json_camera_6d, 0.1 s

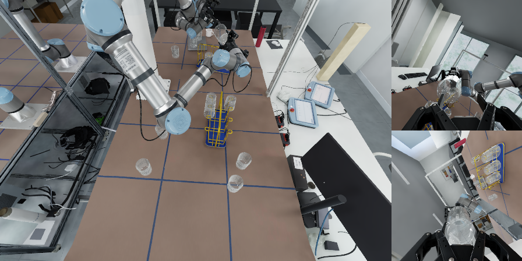R 168 -561 994, -23 -83 52, -51 55 66, 71. L 114 -655 1029, 27 83 -48, -82 -7 -57, 87. Camera 1004, 1 -57 -82
{"right": {"position": [0.168, -0.561, 0.994], "rotation": [0.830, 0.114, 0.546, -0.510, 0.553, 0.659], "gripper": 0.071}, "left": {"position": [0.114, -0.655, 1.029], "rotation": [0.507, -0.548, -0.666, -0.820, -0.068, -0.568], "gripper": 0.087}}

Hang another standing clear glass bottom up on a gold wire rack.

{"right": {"position": [0.169, -0.559, 0.991], "rotation": [0.830, 0.115, 0.545, -0.510, 0.553, 0.659], "gripper": 0.041}, "left": {"position": [0.114, -0.658, 1.030], "rotation": [0.507, -0.547, -0.666, -0.820, -0.067, -0.569], "gripper": 0.087}}
